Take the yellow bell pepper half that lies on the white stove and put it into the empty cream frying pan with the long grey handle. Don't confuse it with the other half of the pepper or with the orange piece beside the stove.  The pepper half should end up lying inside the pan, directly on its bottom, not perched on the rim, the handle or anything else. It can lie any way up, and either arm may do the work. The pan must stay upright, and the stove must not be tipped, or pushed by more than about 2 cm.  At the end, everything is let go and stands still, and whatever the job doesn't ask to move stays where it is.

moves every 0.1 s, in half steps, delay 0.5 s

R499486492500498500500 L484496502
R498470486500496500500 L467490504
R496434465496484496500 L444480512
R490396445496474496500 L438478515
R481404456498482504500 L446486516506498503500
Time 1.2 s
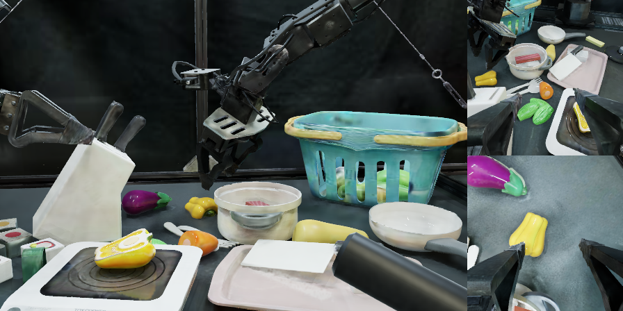C512 R495550438461586532551491585059 L463522386592528528531492405058

R475402435496478504500 L452488513510502503500
R479430453498486504500 L463492508510502503500
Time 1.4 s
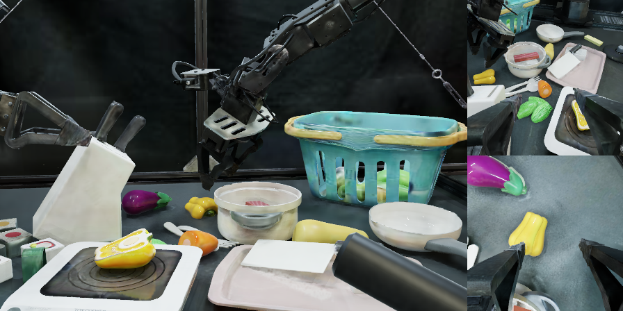C512 R495550438461586532551491586059 L462522385592529526530491405058

R476410429496478502500 L452490511510500503500
R471418400496470500500 L459492507508502503500
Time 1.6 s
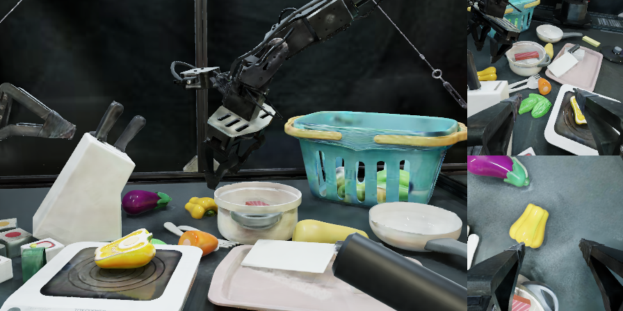C512 R497545435464589528543489590059 L456519386592528526531488406058

R467420369494464499500 L465494510507500505500
R457448348492462499500 L481498506506500505500
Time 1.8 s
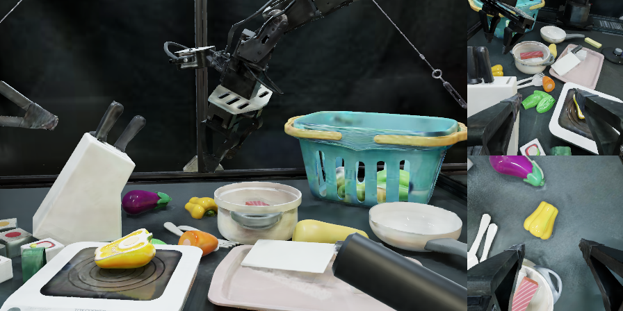C512 R496541431463589526540490591059 L453519387592528527531488406058

R456468344492462497500 L492498501
R450484353492462497500
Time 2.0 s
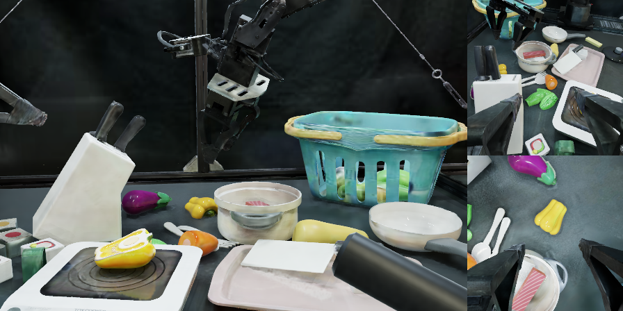C512 R495537427463590523535490593059 L449517387592527527531489406058

R448502359493462493500 L500496504
R448506375493466495500 L499496506
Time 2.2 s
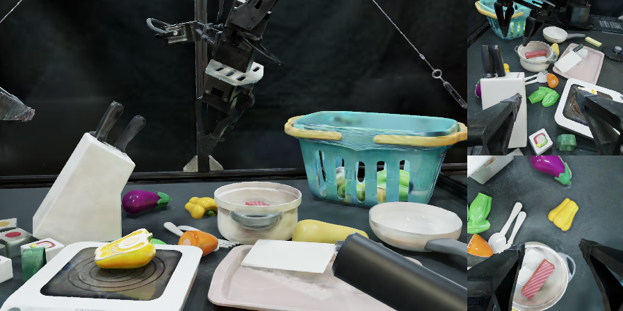C512 R493532419464591518526491596059 L446516388592527527531490405058

R449504385493470495500 L499496506
R454502408494476497500 L500498504
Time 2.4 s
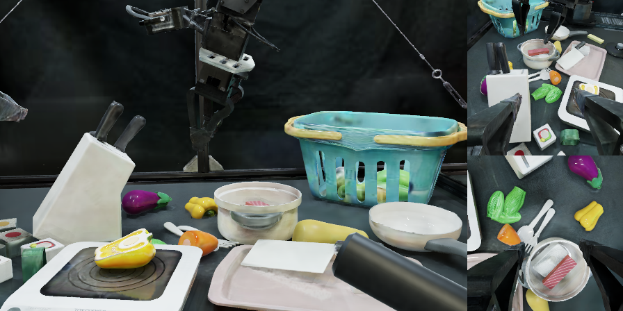C512 R489528403464592511512493599059 L444517388592528527530492405058

R461500423494480497500 L500496504
R470494446496486500500 L500498504
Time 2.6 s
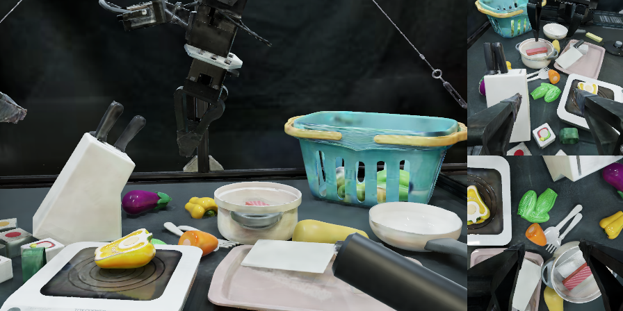C512 R486530391465594505500494600059 L444517388592528527530493405058

R476490461496490502500 L500498504
R485486476498494504500 L500496504
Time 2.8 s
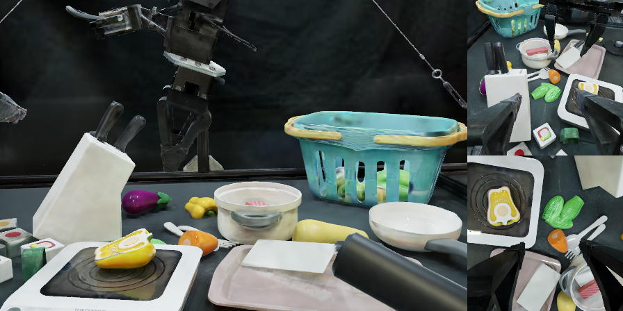C512 R483531383467594501492496600059 L444517388592528527530493405058

R490484485 L500498504
R491482489 L500496504
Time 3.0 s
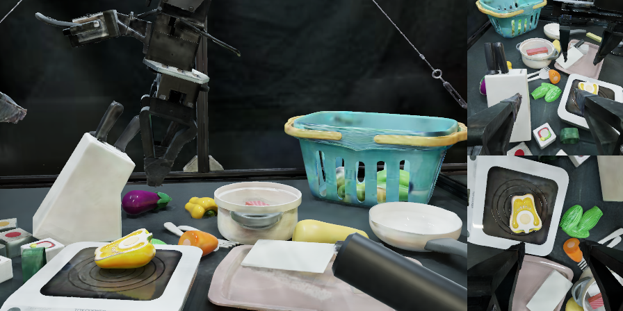C512 R479533376469595498485497599059 L444517388592528527530493405058

R491482489 L500498504
R491484489 L502496504
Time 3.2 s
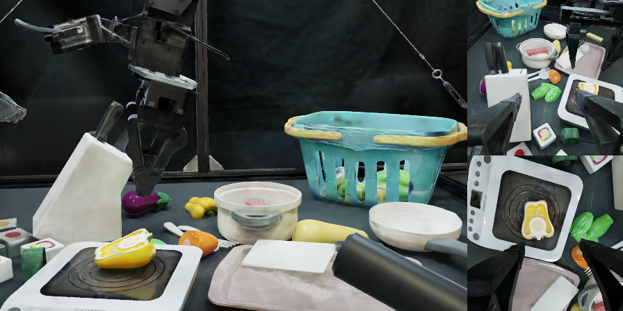C512 R477534372471596496481498598059 L444517388592528527530493405058

R491484489 L499496506
R493484489 L500498504
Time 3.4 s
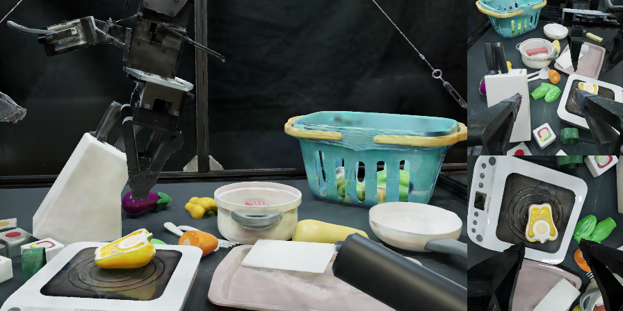C512 R477534371471596496480499598059 L444517388592528527530493405058

R493482489 L502496504
R493482489 L500498504
R495486491 L500498504
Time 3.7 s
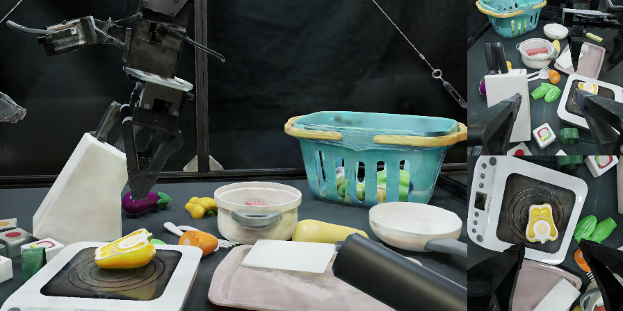C512 R477534371471596495480499598059 L444517388592528527530493405058

R497490494 L500496504
R498490498 L500498504
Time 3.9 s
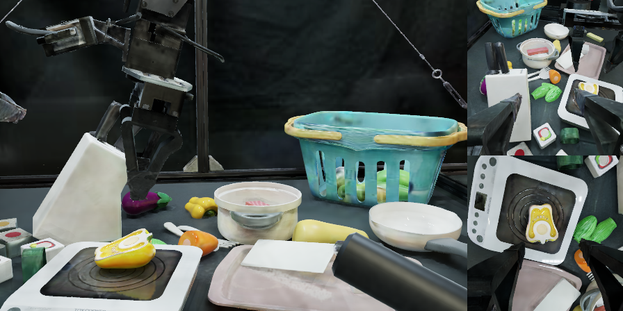C512 R477534371471596495480499598059 L444517388592528527530493405058

R498492500 L500498504
R500494500 L502496504
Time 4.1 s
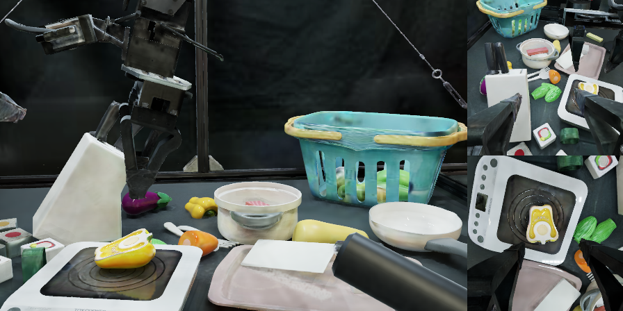C512 R476533371470595495480499598059 L444517388592528527530493405058

R498492500 L500498504
R500492500 L499498506
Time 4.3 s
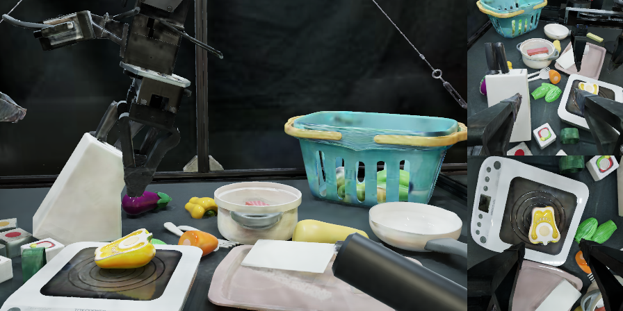C512 R476533370470595495480499598059 L444517388592528527530493405058

R498492500 L499498506
R498492500 L502496504
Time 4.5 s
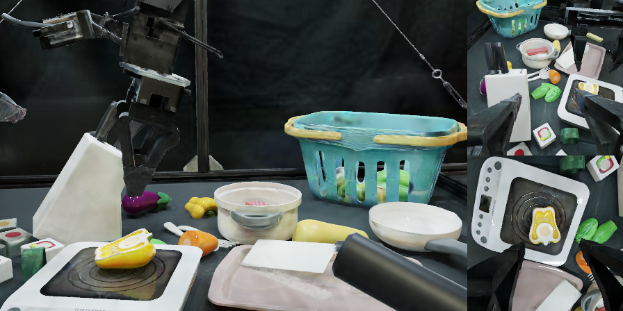C512 R476533370470595495479499598059 L444517388592528527530493405058

R498492500 L500498504
R498492500 L500498504
R498492500 L500498504
R500494500
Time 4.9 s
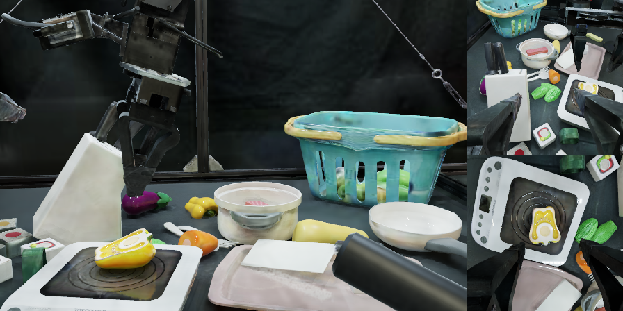C512 R476533370470595495479499598059 L444517388592528527530493405058

R500494502 L500498504
R500496502 L502498504
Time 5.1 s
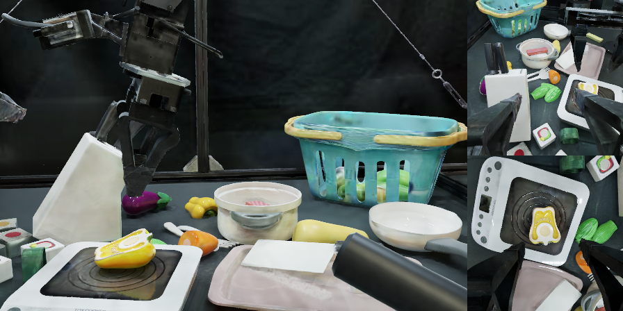C512 R476533370470595495479499598059 L444517388592528527530493405058

R500496502 L502496504
R500494502 L500498504
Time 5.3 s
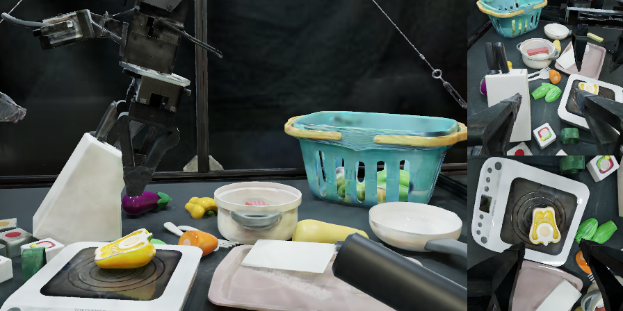C512 R476533370470595495479499598059 L444517388592528527530493405058

R500496502 L500498504
R500494502 L500500504
R500494502 L502498504
R500496500 L500498504
R500496500 L500500504
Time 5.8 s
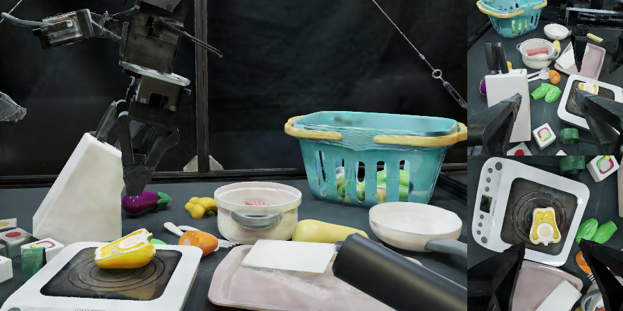C512 R476533370470595495479499598059 L444517388592528527530492405058

R500496502
R500496502 L500498504
R500494502 L500500504
R495518493 L500498504
R489544489 L502498504
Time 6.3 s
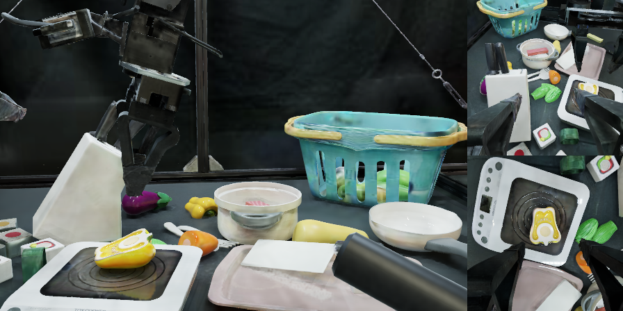C512 R476533370470595495479499598059 L444517388592528527530492405058

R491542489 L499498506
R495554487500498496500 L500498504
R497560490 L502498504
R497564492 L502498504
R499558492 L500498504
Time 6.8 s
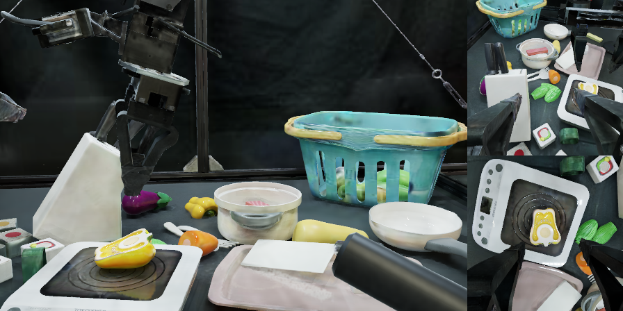C512 R475533370468595494479499598059 L444517388592528527530492405058

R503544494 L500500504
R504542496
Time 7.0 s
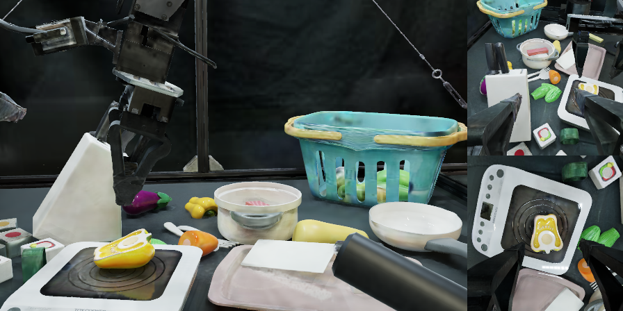C512 R473536368467594494479499598059 L444517388592528527530492405058

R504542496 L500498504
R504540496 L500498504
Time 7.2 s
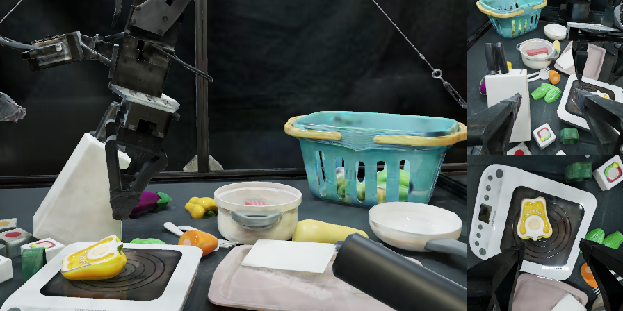C512 R472539368468594494479499598059 L444516388592528527530492405058

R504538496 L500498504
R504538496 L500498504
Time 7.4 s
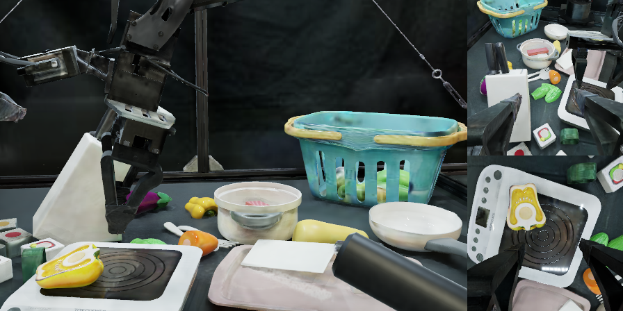C512 R471542367467594494478499598059 L444517388592528527530492405058

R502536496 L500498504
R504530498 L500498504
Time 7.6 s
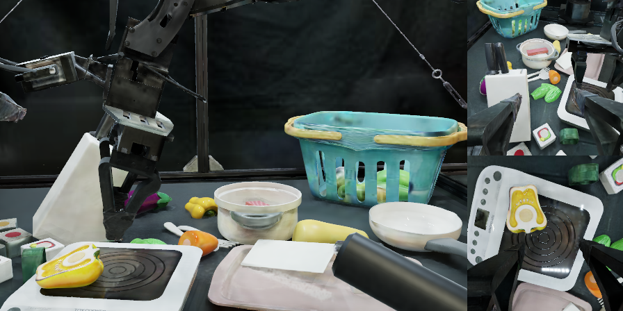C512 R471543367467594494478499598059 L444517388592528527530492405058

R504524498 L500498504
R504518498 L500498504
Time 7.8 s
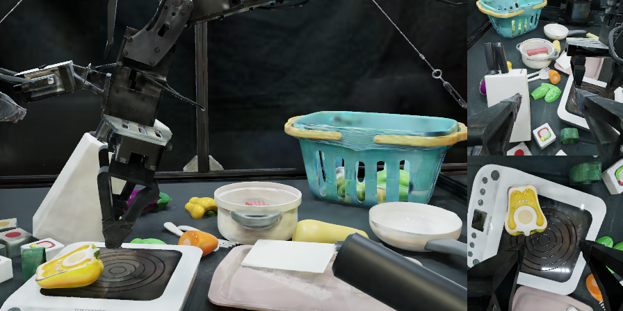C512 R471545367468594494478499598059 L444517388592528527530493405058

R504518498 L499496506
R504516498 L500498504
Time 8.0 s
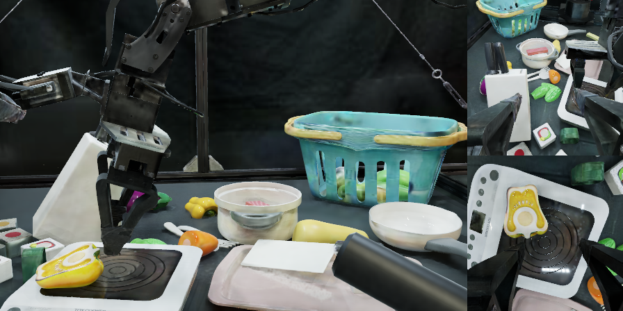C512 R471547367468595494478499598059 L444517388592528527530493405058

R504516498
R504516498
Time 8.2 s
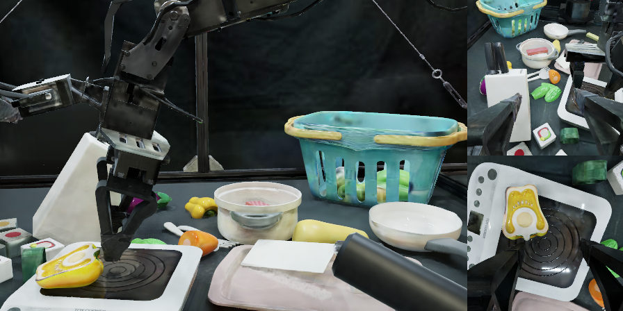C512 R471548367468595494478499598059 L444517388592528527530493405058

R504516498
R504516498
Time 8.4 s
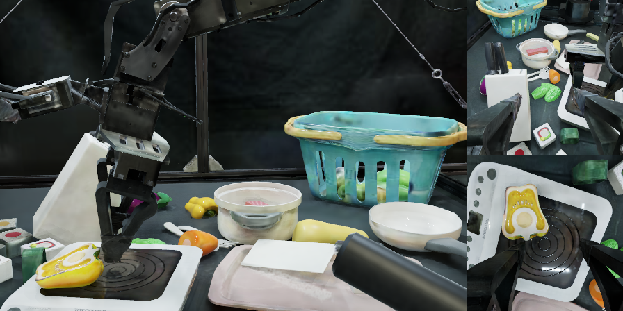C512 R471548367468595494478499598059 L444517388592528527530493405058

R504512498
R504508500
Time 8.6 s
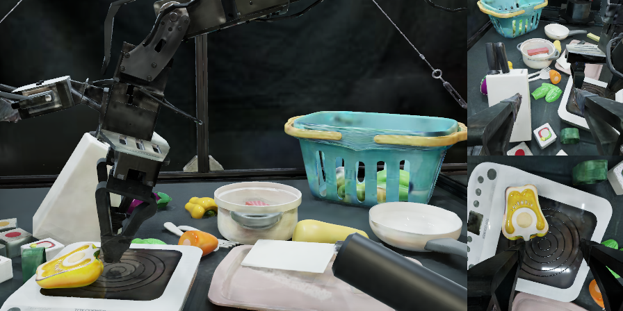C512 R471548367468595494478499598059 L444517388592528527531492405058

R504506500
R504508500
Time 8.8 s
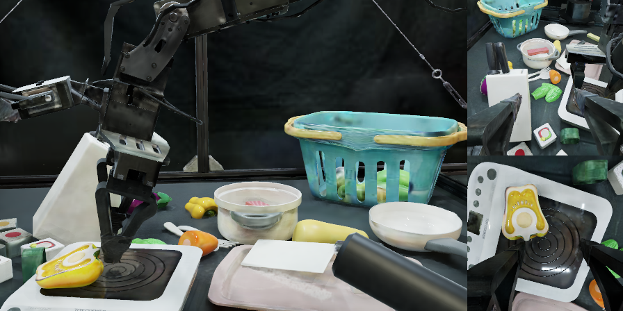C512 R471548367468595494478499598059 L444517388592528527531492405058

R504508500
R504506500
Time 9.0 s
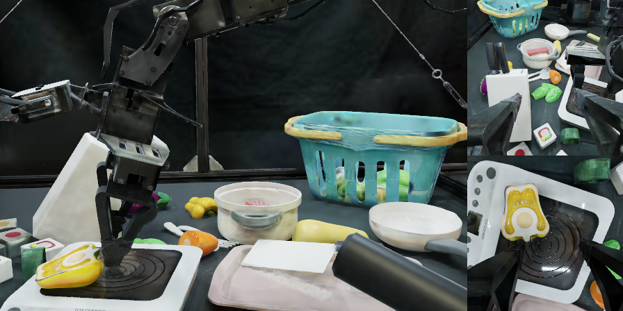C512 R471549367469595494478499598059 L444517388592528527531492405058

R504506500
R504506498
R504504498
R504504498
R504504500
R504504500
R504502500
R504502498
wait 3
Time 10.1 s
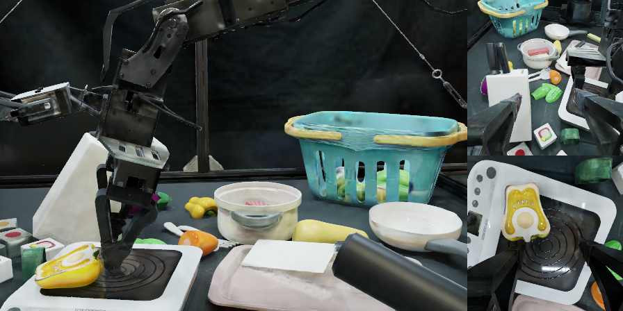C512 R471549367469595494478499598059 L444516389592528528531492405058

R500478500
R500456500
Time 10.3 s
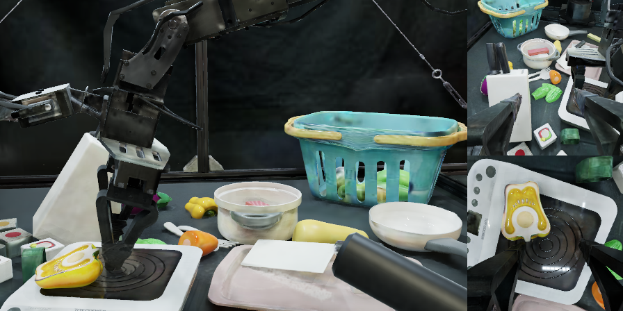C512 R471550367469595494478499598059 L444516389592528528531492405058

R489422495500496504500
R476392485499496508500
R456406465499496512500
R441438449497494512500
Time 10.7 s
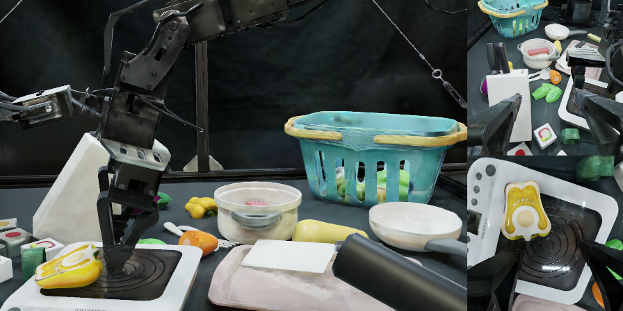C512 R472550367470595494478499598059 L444516389592528528531492405058

R451472452497494508500
R465512468
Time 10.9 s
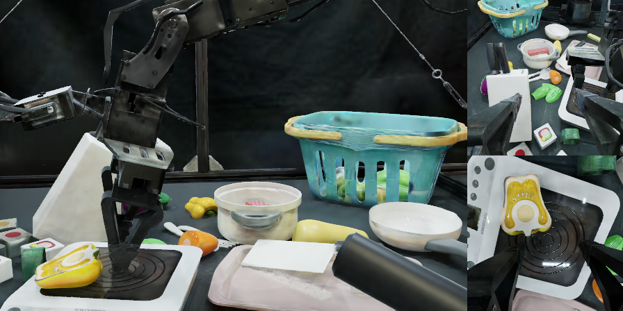C512 R472548367473596495478499598059 L444516389592528528531492405058

R476528483
R479536492
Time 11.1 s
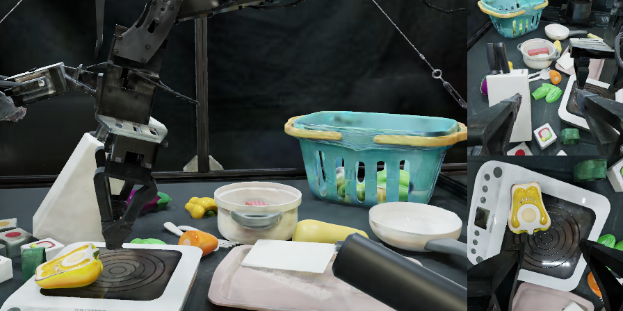C512 R470542366471596494478499597059 L444516389592528528531492405058

R479528492499500506500
R483516494499500506500
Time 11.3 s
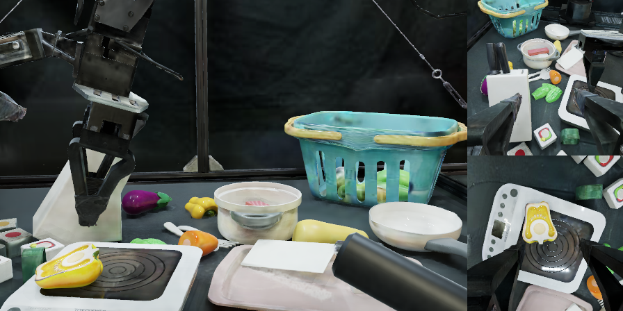C512 R465538360469595493475499597059 L444516389592528528531492405058

R487510494
R492510497
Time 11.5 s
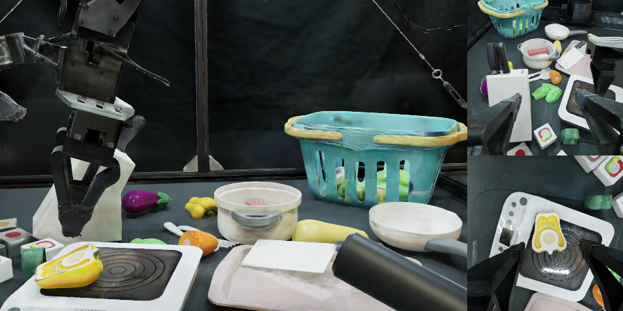C512 R464540358469595493474499597059 L444516389592528528531492405058

R492514499
R494516501
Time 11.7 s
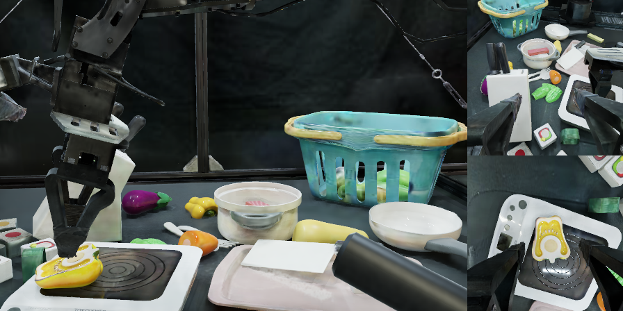C512 R463544358469595493475499597059 L444516389592528528531492405058

R498518500
R498520502
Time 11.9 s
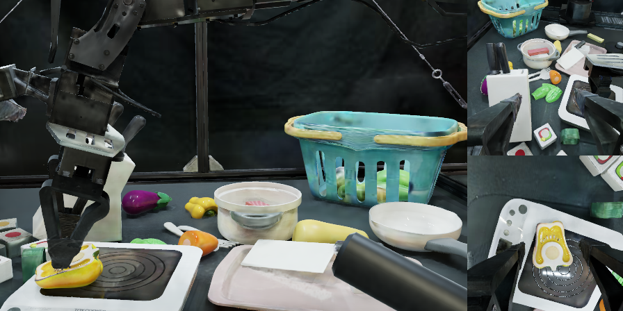C512 R462545357468594492475499597059 L444516389592528528531492405058

R498516500
R498510500
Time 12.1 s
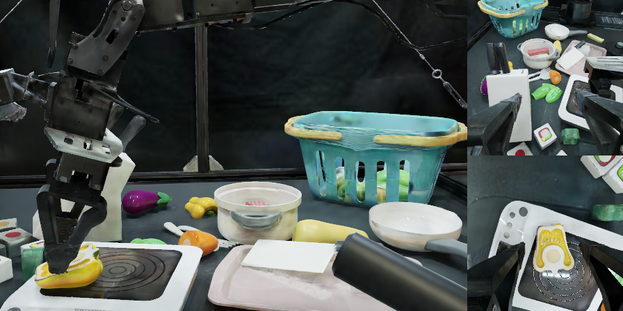C512 R461546357467594492475499597059 L444516389592528528531492405058

R498504502
hold
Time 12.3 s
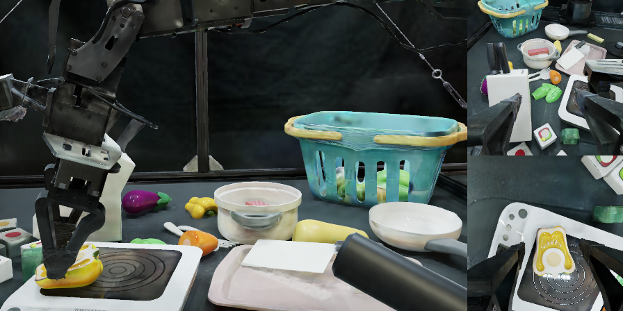C512 R461548357467594492475499597059 L444516389592528528531492405058

hold
hold
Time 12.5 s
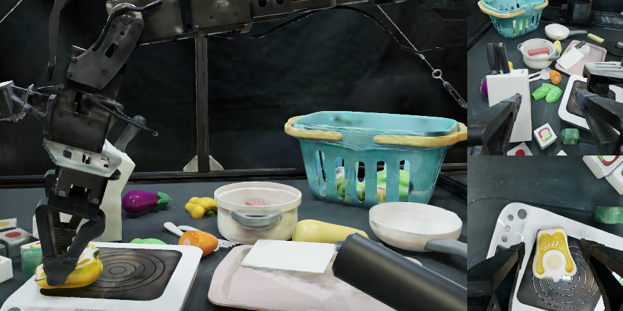C512 R461549357467594492475499597059 L444516389592528528531492405058

R500500502500500500460
R500500500500500500460
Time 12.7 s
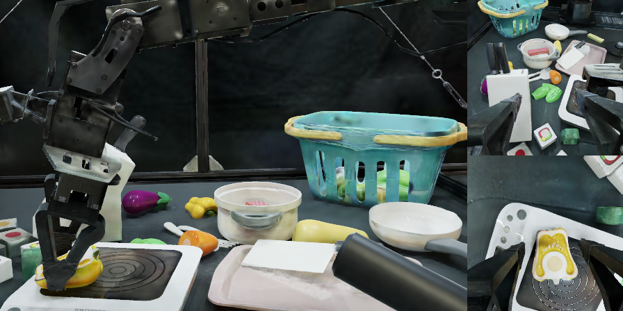C512 R461550357467594492475499597059 L444516389592528528531492405058

R500500500500500500472
R500500500500500500477
R498500500500500502477
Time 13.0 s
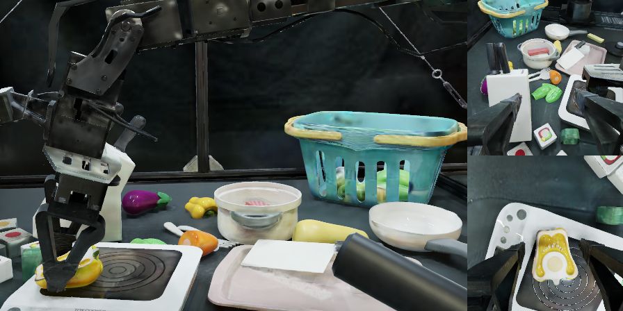C512 R461550357467594492475499597059 L444516389592528528531492405058

R498500500500500502477
R502482500
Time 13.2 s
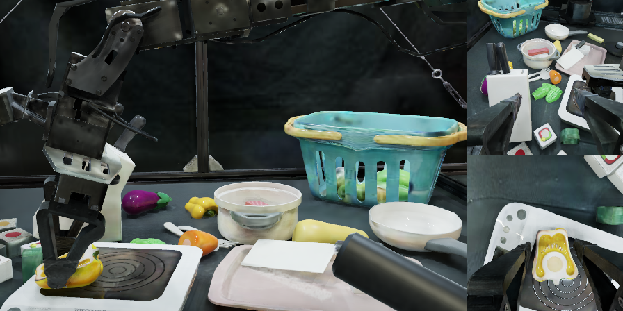C512 R461550357467594492475499597041 L444516389592528528531492405058

R504464502
R515422508
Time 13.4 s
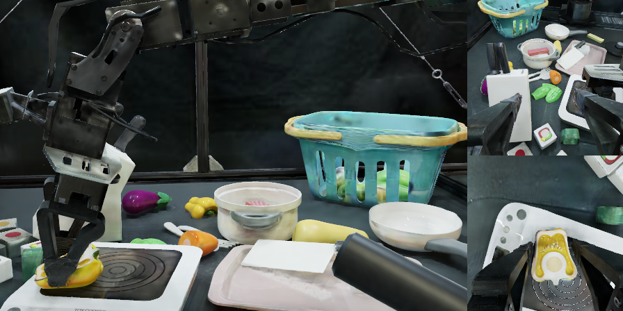C512 R461550357467594492475499597041 L444516389592528528531492405058

R525380513
R553360528500492504490
